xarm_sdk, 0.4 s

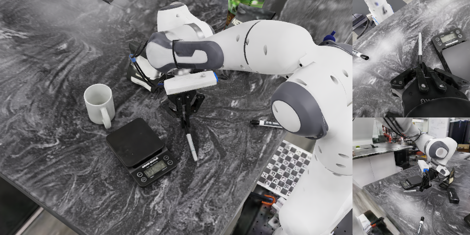R 428 -96 37, -32 33 -89, 70 71 1, 12. Camera 60 600 1186, 28 -50 -82, -87 -50 0
arm.set_servo_cartesian([427.7, -96.2, 37.0, 179.4, -27.5, 135.6])
arm.set_gripper_position(118)

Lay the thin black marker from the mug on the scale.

arm.set_servo_cartesian([421.4, -94.6, 41.3, 180.1, -28.7, 135.1])
arm.set_gripper_position(0)
